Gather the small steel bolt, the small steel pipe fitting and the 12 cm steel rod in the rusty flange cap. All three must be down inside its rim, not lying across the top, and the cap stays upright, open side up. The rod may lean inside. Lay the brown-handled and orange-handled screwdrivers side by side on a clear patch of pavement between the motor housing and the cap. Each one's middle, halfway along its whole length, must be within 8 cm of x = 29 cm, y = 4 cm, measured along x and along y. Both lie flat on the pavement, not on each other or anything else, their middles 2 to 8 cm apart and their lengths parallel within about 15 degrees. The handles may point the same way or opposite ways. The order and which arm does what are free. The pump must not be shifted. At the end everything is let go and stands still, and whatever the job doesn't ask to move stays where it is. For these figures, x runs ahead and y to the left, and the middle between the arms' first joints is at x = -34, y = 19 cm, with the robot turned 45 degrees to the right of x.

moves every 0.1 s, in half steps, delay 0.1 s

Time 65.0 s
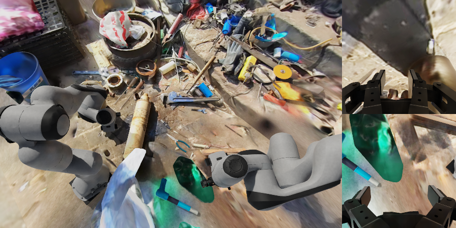C563 R553740285501600502597498526085e670658298 L403795395479585548403486482036e393648316

L454512472502494501500
L463510476
L472508481500496500500
L477506484
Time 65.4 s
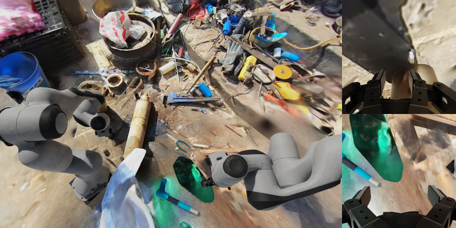C563 R553740285501600502597498526085e670658298 L394797391476584548403485478036e392648316

L480506486502496501500
L487504487
L488504488
L489504491
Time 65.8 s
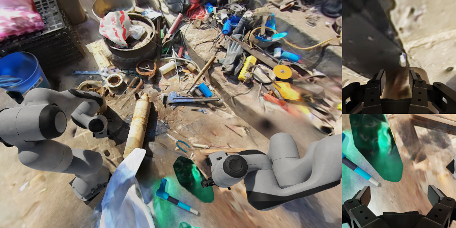C563 R553740285501600502597498526085e670658298 L391798390475584549404484477036e391648316

L489504491
L491508492
L491510492
L491508495
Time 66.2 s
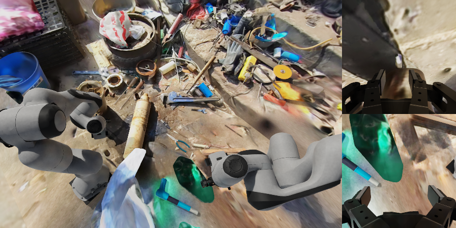C563 R553740285501600502597498526085e670658298 L389799389475583549404485477036e391648316

L498504496
L502502497
L503502495
L503502495
L503502495
L502502497
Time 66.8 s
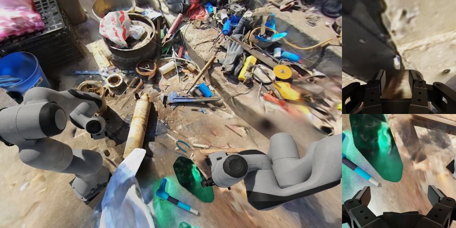C563 R553740285501600502597498526085e670658298 L388799389475584549404485477036e391648318

hold
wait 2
L494518510502496501500
L490530520503492499500
L495530520
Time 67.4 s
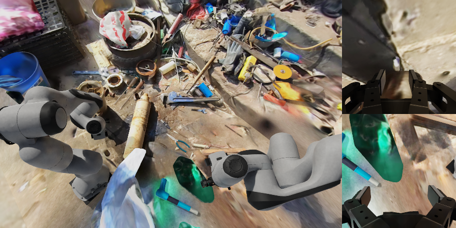C563 R553740285501600502597498526085e670658298 L387802390473583549405485473036e391649321

L497522517
L494514515
L493518512
L497514510
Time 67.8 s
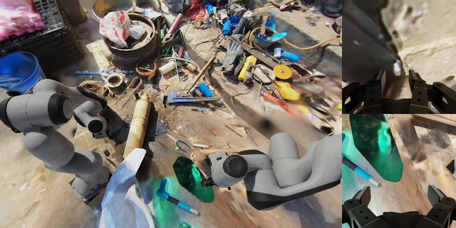C563 R553740285501600502597498526085e670658298 L386807393474583548405486473036e393651330

L498510508
L498510508
L498510508
L499508506
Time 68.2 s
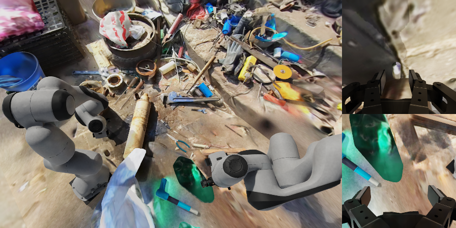C563 R553740285501600502597498526085e670658298 L385809394474583548405486473036e393652334

L499504506
L497506505
L497506505
L498504503500498500464
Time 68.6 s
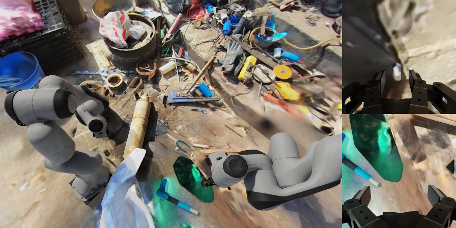C563 R553740285501600502597498526085e670658298 L385810395474583549405486473036e394653336

L500502504500498500464
L501500503500500500468
L500500500500502500478
L500500500500500500487
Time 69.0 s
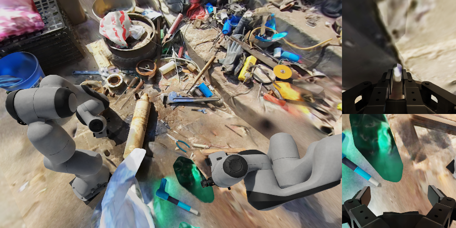C563 R553740285501600502597498526085e670658298 L385810395474583549405486473013e394653337

L500500500500500500487
L500500500500500500487
L509486501
L519474500
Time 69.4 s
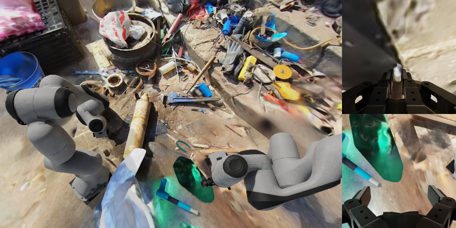C563 R553740285501600502597498526085e670658298 L385810395474583548405486473013e394652335

L548452512
L571444526
L575454535
L561470531
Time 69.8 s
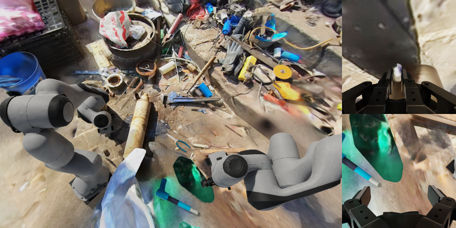C563 R553740285501600502597498526085e670658298 L398800400474583549405487473013e394650327

L550478530
L533484519
L532486524
L539486532499502502490
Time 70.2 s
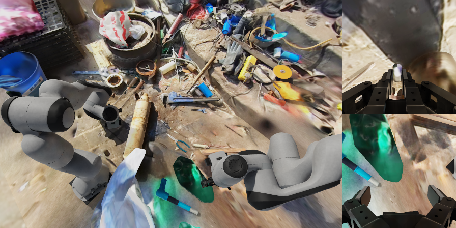C563 R553740285501600502597498526085e670658298 L406796405474583548405486473013e396650326

L556480550497504501490
L550486553497504501490
L537490552496504500490
L538488557497506498490
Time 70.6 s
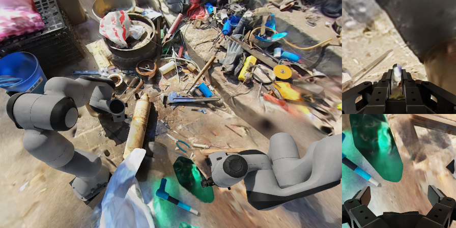C563 R553740285501600502597498526085e670658298 L416793416475584548404486476013e399651329

L539488560497508498490
L531492561497506498490
L530494562496506500490
L519496539
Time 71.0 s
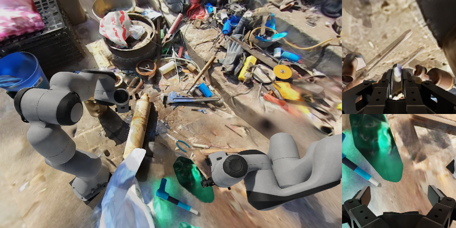C563 R553740285501600502597498526085e670658298 L423791427479585547403486481013e401653334

L519494542497504498490
L520492549497508498490
L527490572495508497490
L526496569494508499490
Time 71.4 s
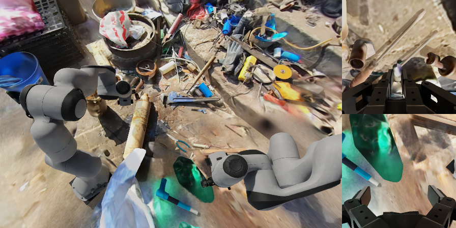C563 R553740285501600502597498526085e670658298 L428789439482587546402487486013e402655341

L528496563494508499490
L528490563497508498490
L528492563496508500490
L529496564494508499490
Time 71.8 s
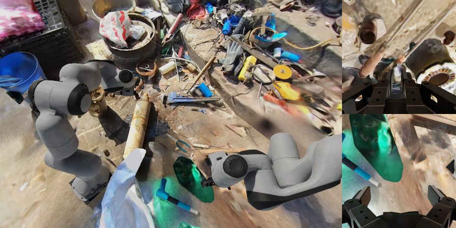C563 R553740285501600502597498526085e670658298 L434788452486589544401488493013e404660349

L528496566494508499490
L528496563496508500490
L530496562496508500490
L533494562496508500490
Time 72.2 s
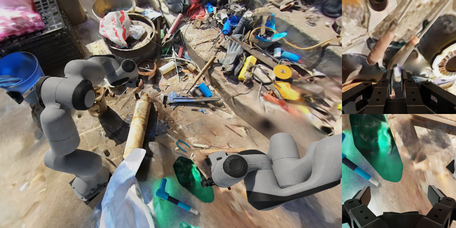C563 R553740285501600502597498526085e670658298 L440787465489590542401489499013e405665356

L532496563496508500490
L530498562496506500490
L533500562496506500490
L520500537
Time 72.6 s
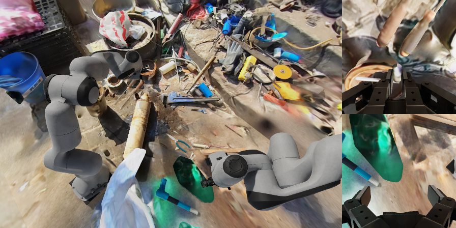C563 R553740285501600502597498526085e670658298 L446786476492591540401489504013e405671363

L517498531497502501490
L519498527497504501490
L524498538
L513504524497502501490
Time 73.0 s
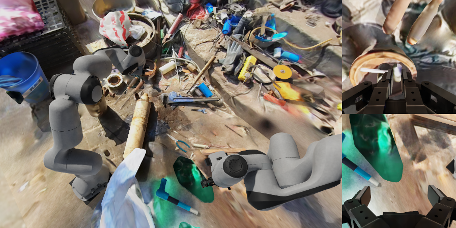C563 R553740285501600502597498526085e670658298 L451786485493592539401489507013e407677368

L509502517
L510500518
L512500519498502499490
L509504512
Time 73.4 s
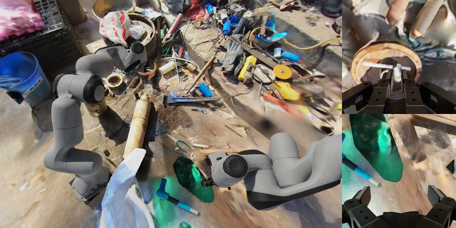C563 R553740285501600502597498526085e670658298 L453787488493592538401490508013e407680370

L506502510
L506500510
L508502507
L506504506
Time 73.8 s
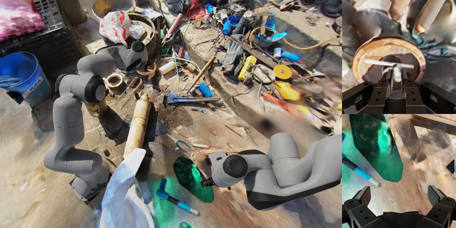C563 R553740285501600502597498526085e670658298 L454787490494592538401490508013e408682372

L505506508
L503504507
L502502504
hold
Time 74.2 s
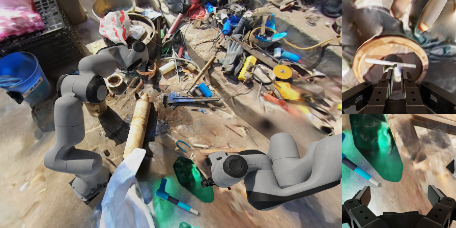C563 R553740285501600502597498526085e670658298 L455788491494592538401490508013e408684373

hold
hold
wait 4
L501522498497504501490
L501542498496504502490
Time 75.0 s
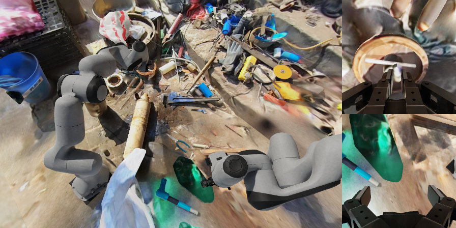C563 R553740285501600502597498526085e670658298 L455789491494593537401489510013e409685373

L502536501
L504526505
L501520503500500500490
L500532500
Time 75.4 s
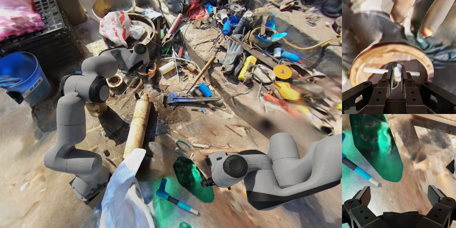C563 R553740285501600502597498526085e670658298 L455796490493593535401489511013e409688375

L501524503
L501512505
L501510503
L502516501
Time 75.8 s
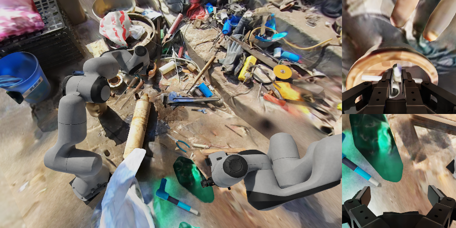C563 R553740285501600502597498526085e670658298 L455799491494593535401489511013e410690376

L501512503
L501508503
L501508503
L502512501
